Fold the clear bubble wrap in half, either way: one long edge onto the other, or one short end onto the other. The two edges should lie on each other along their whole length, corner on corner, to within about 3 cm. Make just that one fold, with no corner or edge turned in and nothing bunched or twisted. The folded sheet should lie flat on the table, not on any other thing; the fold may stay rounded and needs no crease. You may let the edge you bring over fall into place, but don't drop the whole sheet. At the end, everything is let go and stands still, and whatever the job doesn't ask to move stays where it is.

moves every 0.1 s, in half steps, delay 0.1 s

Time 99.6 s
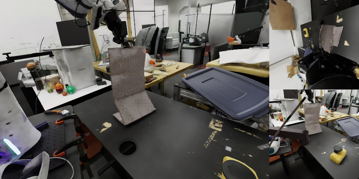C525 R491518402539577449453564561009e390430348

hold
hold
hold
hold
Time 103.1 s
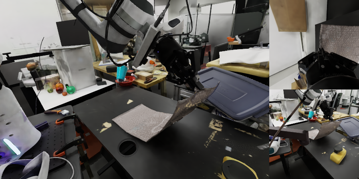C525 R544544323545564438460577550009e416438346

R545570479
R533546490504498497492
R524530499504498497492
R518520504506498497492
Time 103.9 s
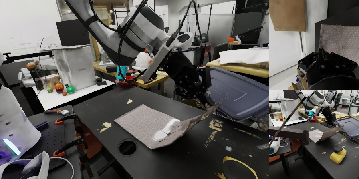C525 R549553319546563437461577550009e425443348

R504512500
R504506500
R502502502
hold
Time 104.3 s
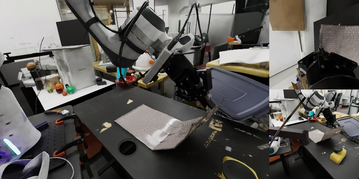C525 R550555319546564439461577551009e426444348

R500498504
hold
hold
hold
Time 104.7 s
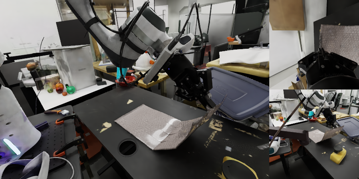C525 R550554319547564439461577551009e426444348

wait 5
R486488514496498498492
R474480531493496495492
R450464558485496488492
R424450579480496485492
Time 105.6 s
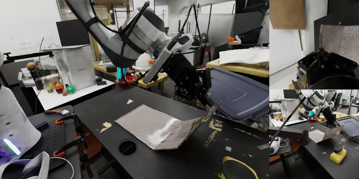C525 R550554321549563439461578549009e425443349

R403444597476496481492
R391444601476496481492
R385458600484496486492
R383470594491496493492
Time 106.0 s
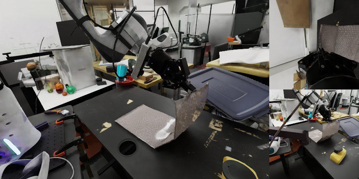C525 R541548337556550434467586539009e418439352

R384486588494496497492
R387498584496496500492
R385516582
R383528580
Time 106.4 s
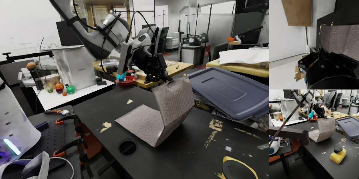C525 R528546353561546436469589534009e410436353

R383544578500506504492
R388552575500506504492
R393564569500506504492
R401576566500508504492
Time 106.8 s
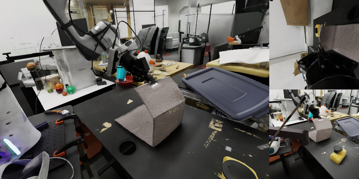C525 R514552368562547437468588534009e407436357

R408590561501508506492
R412600557503508508492
R419606554506508513492
R425610551508508515492
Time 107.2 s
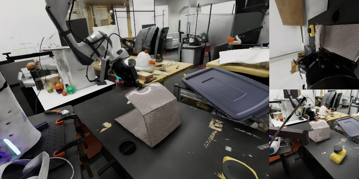C525 R502564379561550439466587537009e408438364

R435618552512508518492
R441624551516508518492
R450620544514508518492
R457612535512506516492
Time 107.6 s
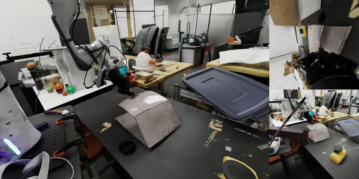C525 R493579387557558442461582542009e412443371

R466592526510506513492
R473576521509506511492
R478564515507506511492
R478558513507506511492
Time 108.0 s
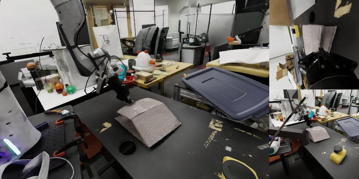C525 R488591392554563445457577546009e416448376

R483544508505506509492
R486530502503506506492
R488520499501506506492
R488514497501506504492
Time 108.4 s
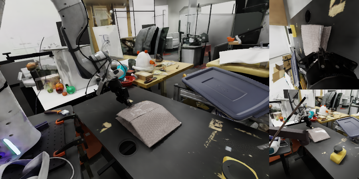C525 R487596394553566446455575548009e417451378

R488512497501506504492
R489512495500506504492
R491510495500506504492
R494508497
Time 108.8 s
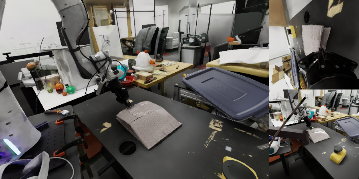C525 R486597394551567446455575549009e418451378

R498504500
hold
hold
hold
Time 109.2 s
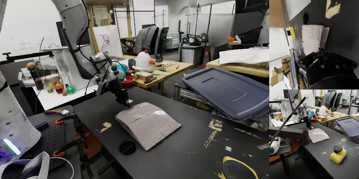C525 R486598393550567445456574550009e418452379

hold
hold
hold
R500496498
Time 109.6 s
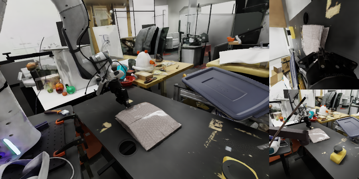C525 R486598394550567445455574550009e418452379

R500496498
R500498498
R493500509505500505492
R483504522513500512492
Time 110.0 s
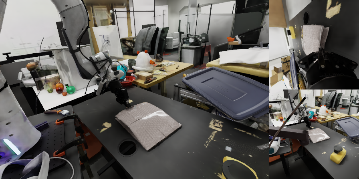C525 R486598394550567445455574550009e418452379

R485502520511500509492
R491496511507500507492
R496492503
R496492500
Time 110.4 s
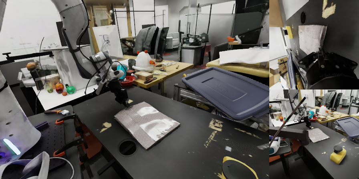C525 R484599396547571447452571552009e418451379

R498492500
R498492500
R496492498
R496494498
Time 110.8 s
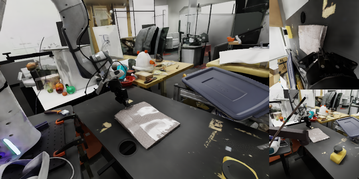C525 R485599397547571448452570553009e418451379

R492498497
R492500497
R492500497
R496500498
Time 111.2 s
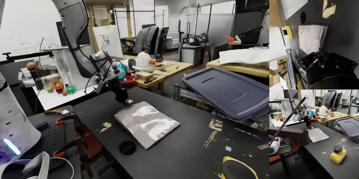C525 R484598396546572448451569553009e418450378

R498500500
hold
hold
hold
R502500500500500498522
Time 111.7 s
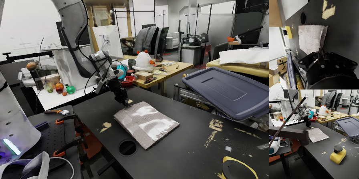C525 R484598396546572448451569553009e417450377

R502500500500500498522
R502500500500500498521
R502500500500500498512
hold
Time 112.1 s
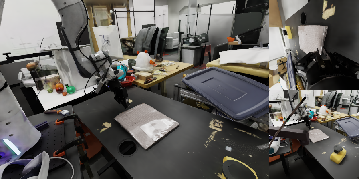C525 R484598396546572448451569553029e417450377

hold
hold
hold
hold
